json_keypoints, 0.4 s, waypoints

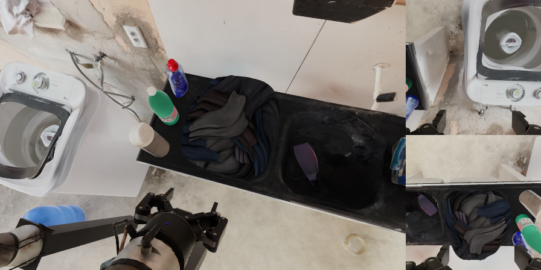R 373 -370 524, 46 0 -89, 2 100 1, 88. L 393 358 522, 46 2 -89, 0 100 2, 88. Camera 389 -446 960, 26 20 -94, 28 -95 -13
{"right": {"points": [317.7, -370.5, 630.5, 371.4, -424.1, 523.1, 373.9, -316.6, 524.5]}, "left": {"points": [338.0, 355.4, 628.6, 393.0, 411.4, 523.2, 393.2, 303.8, 521.0]}}

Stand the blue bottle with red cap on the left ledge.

{"left": {"points": [489.5, 263.0, 635.3, 557.3, 303.2, 530.1, 532.0, 198.6, 528.8]}}
